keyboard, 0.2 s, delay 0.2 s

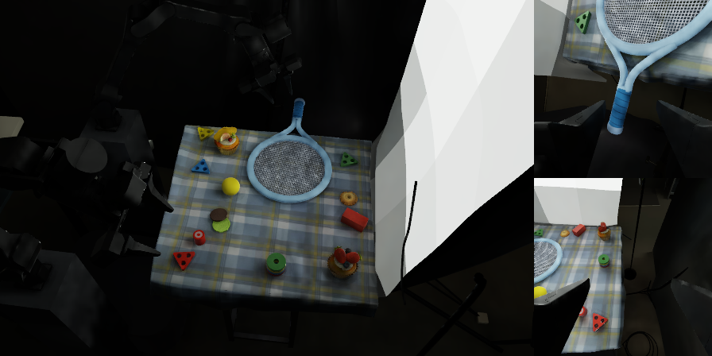R -186 647 390, 76 64 -9, -10 -1 -99, 86. L 40 826 944, 45 84 -30, -89 44 -10, 54. Camera 922, 0 79 62, 100 0 0

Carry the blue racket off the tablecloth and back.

L> d6 f7 w2 i1 e3 x6
